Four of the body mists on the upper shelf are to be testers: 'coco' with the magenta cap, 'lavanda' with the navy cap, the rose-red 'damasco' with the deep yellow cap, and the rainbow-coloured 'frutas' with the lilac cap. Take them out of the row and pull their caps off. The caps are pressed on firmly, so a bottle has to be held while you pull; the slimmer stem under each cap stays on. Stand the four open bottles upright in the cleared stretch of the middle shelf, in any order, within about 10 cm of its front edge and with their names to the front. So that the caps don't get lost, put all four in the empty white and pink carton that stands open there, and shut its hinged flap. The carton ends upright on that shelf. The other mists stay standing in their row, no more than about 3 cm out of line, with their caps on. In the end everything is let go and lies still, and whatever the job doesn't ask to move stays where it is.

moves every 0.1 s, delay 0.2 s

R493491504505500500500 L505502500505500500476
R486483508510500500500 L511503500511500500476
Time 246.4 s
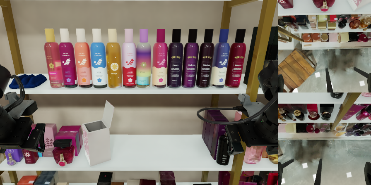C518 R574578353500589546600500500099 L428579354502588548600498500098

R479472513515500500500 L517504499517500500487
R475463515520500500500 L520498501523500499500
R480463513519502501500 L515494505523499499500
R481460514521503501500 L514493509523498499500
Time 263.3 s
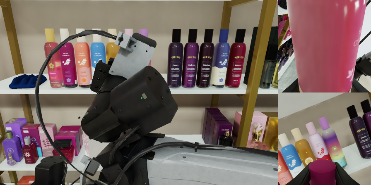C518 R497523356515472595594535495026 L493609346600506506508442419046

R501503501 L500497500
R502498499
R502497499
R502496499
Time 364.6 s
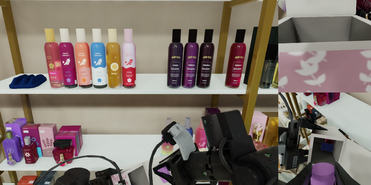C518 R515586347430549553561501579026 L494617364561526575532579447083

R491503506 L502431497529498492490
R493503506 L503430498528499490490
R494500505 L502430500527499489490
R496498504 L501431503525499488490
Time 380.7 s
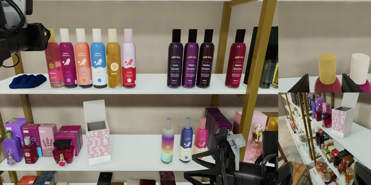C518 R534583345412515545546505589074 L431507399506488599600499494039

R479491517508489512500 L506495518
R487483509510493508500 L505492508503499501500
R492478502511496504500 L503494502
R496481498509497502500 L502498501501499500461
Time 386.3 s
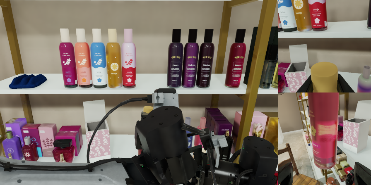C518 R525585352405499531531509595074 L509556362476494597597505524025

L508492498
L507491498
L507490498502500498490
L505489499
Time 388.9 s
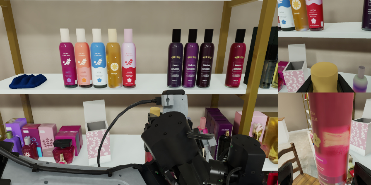C518 R518586352403499525525510596074 L513556361474493596597503526025

R484494515503504503500
R489492513503504502500
R496493509503504502500
R499495507502503502500
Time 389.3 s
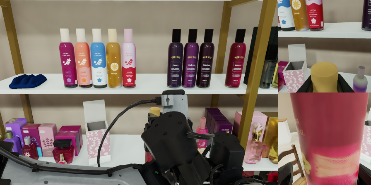C518 R509586356403498523523510597074 L513556361474493596597503526025

R500496504502503501460
R500497503501502501460
R500497503501502501460
R500497500501500501460
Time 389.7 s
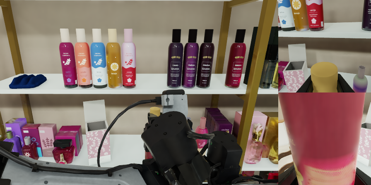C518 R509585358403497525525509596050 L513556361474493596597503526025

R500497500501500501460
R500497500501500501460
R500498500
R500498500
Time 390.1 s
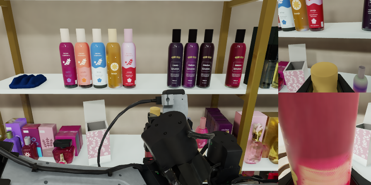C518 R509585358404497526526509596044 L513556361474493596596503526025

R500512499494500499490 L498488499503502495490
R499525497487499498490 L497476498506504491490
R499539495480498496490 L494464496509506486490
R499552493474497495490 L492452494512508482490
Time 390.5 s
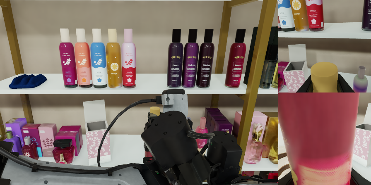C518 R509585358404496526526509596044 L513556361474493596596503526025

R499563489468496494490 L489441492515509479490
R499572487464496494490 L487432491518510476490
R499571488464496494490 L487432491518510476490
R499572487463496493490 L486430491518511475490
R499570486464496493490 L486430491518510475490
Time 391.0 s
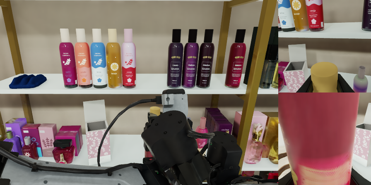C518 R509585358404496526526509596044 L513556361474493596596503526025

R499569486464496493490 L486430491518510475490
R499570486464496493490 L486430491518510475490
R499570486464496493490 L486430491518510475490
R499570487464496493490 L486430491518510475490
R499571486464496493490 L486432491518510476490
R499572486463496493490 L487436491517510477490
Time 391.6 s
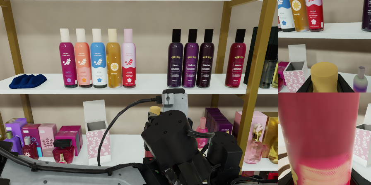C518 R509585358404496526526508596044 L513555361474493596597503526025

R501567488463498494490 L490462491512507484490
R502530491482499497490 L512519504498501506490
R501500497 L541559519488498523490
R501492500505499500490 L549569523484496529490
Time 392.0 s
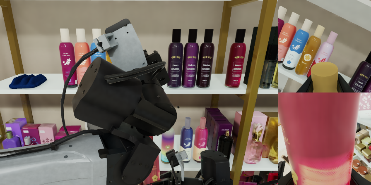C518 R508608354403512521524545586044 L497518353478473594587452506025

R500489501507499501490 L545569521483495529490
R500488501508499501490 L541568520482494529490
R500487501509499501490 L540567520482494529490
R500487501509499501490 L540568521482494529490
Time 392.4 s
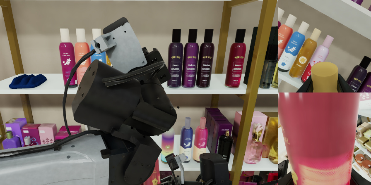C518 R508610353403514520525550583044 L498517353480470593586450503025

R500487501509499501490 L537565520482494528490
R500492500507498500490 L527550515485495523490
R500496498505498500490 L514529509490496515490
R500499497502498500490 L503509503494497507490
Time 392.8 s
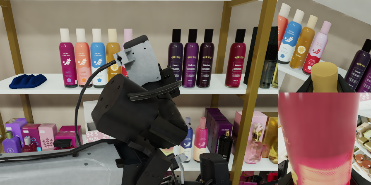C518 R508610353403514521525549584044 L505527356482474595592462507025

R501502496 L498500501497498502490
R501505496499499500490 L497498500497498501490
R501507495498499500490 L496495500498499500490
R501509495497499500490 L495492500
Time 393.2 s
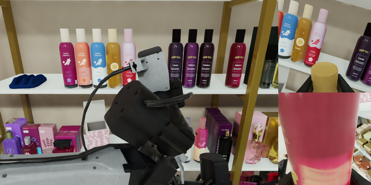C518 R508610353403514520524547585044 L508531358483476596595470510025

R501507496 L495491500
R500505497 L495492499
R500504498 L495493499
R500504498 L495495499
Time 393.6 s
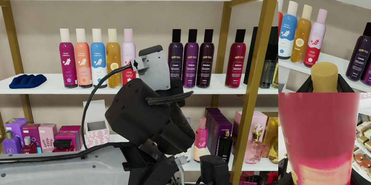C518 R509611352403515520524548584044 L508530358483477596595471510025

R500504498 L495494499
R500504498 L495494498
R500503498 L494495498
R500501498 L495497499
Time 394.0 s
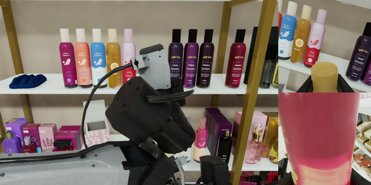C518 R509612352403515520524549584044 L508530358483477596595472510025

L496499500
hold
hold
hold
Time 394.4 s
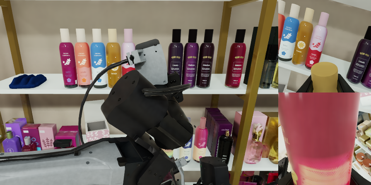C518 R508612352403515519524549584044 L507528357482478596595470510025

hold
hold
R498498512504503500490 L495506498498504502490
R495496523508506499490 L488511496496508504490
R491493537512510499490 L481517494493513507490
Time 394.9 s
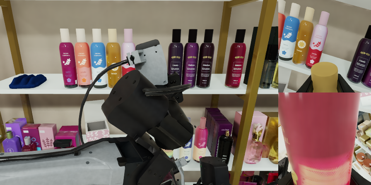C518 R508612352403514519523549584044 L506529357482478596595470511025

R488488548517514499490 L480520494492516509490
R490483546518513499490 L489523498492515510490
R491481549520515499490 L496533500490517513490
R491480551521516499490 L501541501488519515490
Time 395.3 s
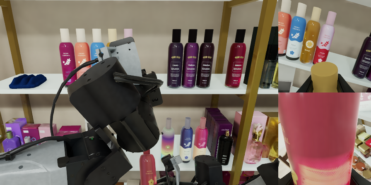C518 R506614359404514525529543585044 L496528354491482598596472504025

R491482547520515499490 L502541501489517515490
R492482548521516499490 L497538498488518513490
R492480551522517499490 L494536497488519513490
R493479547521515499490 L495534498489517512490
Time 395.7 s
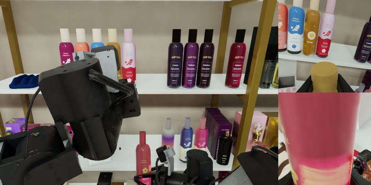C518 R503612371408512537539532587044 L491534353506490599598481492025

R492479549521515500490 L494535496489518512490
R492480550521515500490 L496536495488519512490
R491482550520515500490 L496536496488518512490
R490486551517514500490 L495535494488519511490
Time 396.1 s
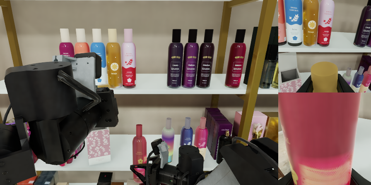C518 R500611382412507547548519586044 L484539351520499598597488480025

R490487551515512500490 L494536493487521511490
R491487546513511500490 L496533493488519510490
R491491545511509500490 L495534491488522511490
R489495544509507500490 L494534489487525512490
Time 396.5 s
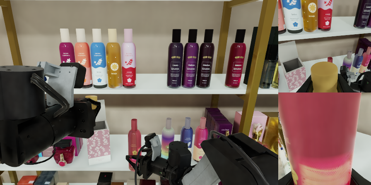C518 R495611396416502555555509583044 L476546350532512594595493469025

R492495535507506500490 L497527491490521510490
R495501525505506500490 L501524488491523509490
R497507517504505500490 L503518485493526508490
R497508515504504500490 L495513489494522507490
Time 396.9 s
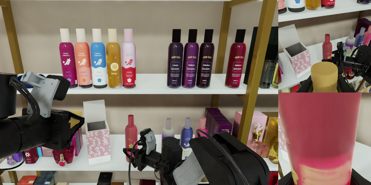C518 R492612407418499557557505582044 L469555348541527587591496458025

R498508512505504501490 L499510489495521507490
R499504509505504501490 L508507491497519504490
R499507508504504500490 L511505494500514503490
R499505508502505500490 L509502497502510501490
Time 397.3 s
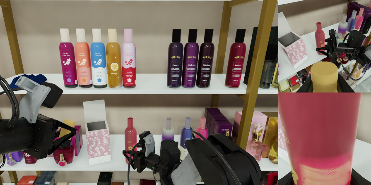C518 R492616409418498558557504582044 L464559345551537578584498446025

R500503508500504499490 L507498500503506501490
R500503508499504499521 L504498502503504501490
R500503507499504499521 L503498503502503501490
R499503507499504499519 L502498504502502500490
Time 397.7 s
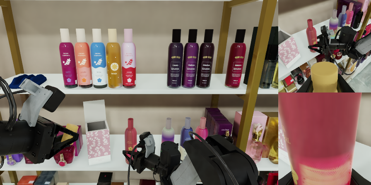C518 R492616409418495558557502582044 L466560344557539573580498439025

R500504507499504499500 L502498504
R500504507499504499500 L501498504
R500504507499504499500 L500498503
R510500498499504499500 L500498503
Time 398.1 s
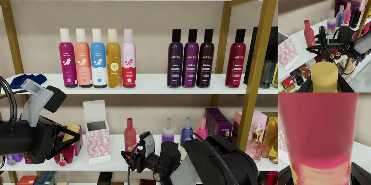C518 R492615409418495558558502582063 L467560344558539572578498438025

R521496488498503499500
R522492473498505498500
R519479464500506499500
R513471467503507500500
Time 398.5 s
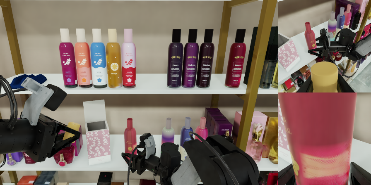C518 R493618407420498560560503580063 L467560344558538572578499437025

R497473472503511500500
R481482474502515500500
R475490476500516499500
R473491486499520499500
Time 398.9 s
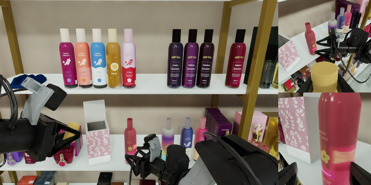C518 R495611397424498565565502576063 L467559344558537572578500437025

R476490499498526498500
R486492506498524498500
R484489507498525498535
R483491506497527498535
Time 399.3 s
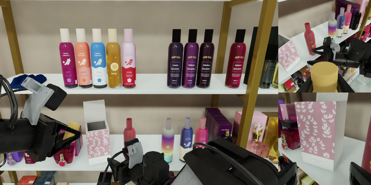C518 R481608390433498575575501567063 L467559344558537572578499437025

R488495507497524498518
R484502506496521497500
R488514511494520495500
R489518514494520494500
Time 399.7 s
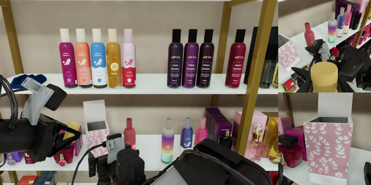C518 R471601389448495586586502552097 L467560344558537572578499437025

R493516510495515495500
R498515511496510495500
R503515514496506496500
R504514517497504496500
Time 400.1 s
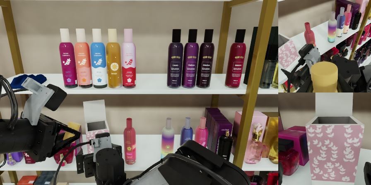C518 R465602391462498592592502538097 L467560344558537572578499437025

R502514515497503496500
R503513515497502497500
R502512514498502497500
R502512514498501497500
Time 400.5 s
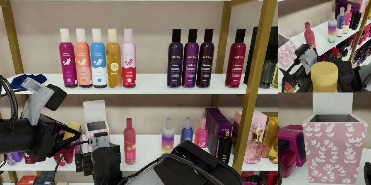C518 R464603394464500593593501536098 L467560344558538572578499437025

R501512513498501497500
R502512510498501497500
R502510507498500497500
R501510505498500497500
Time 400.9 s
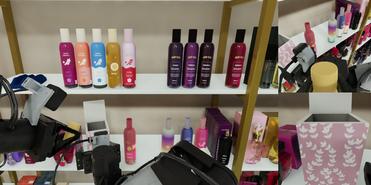C518 R464603397466500594594501534098 L467560344558538572578499437025

R502509505498500498500
R502509505498500498500
R502510505498500498500
R501509504
R501506502
R500502501
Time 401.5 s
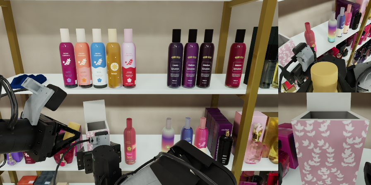C518 R465605399467501594594500533098 L467560345558538572578499438025

hold
hold
hold
R501498502
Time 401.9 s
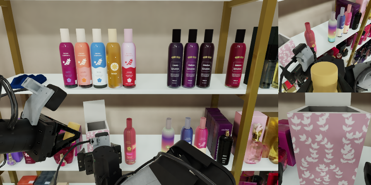C518 R465606399467502594594499533098 L467560345558538572578499438025

R503497505
R502496508
R500496509
R497500511
R494506513
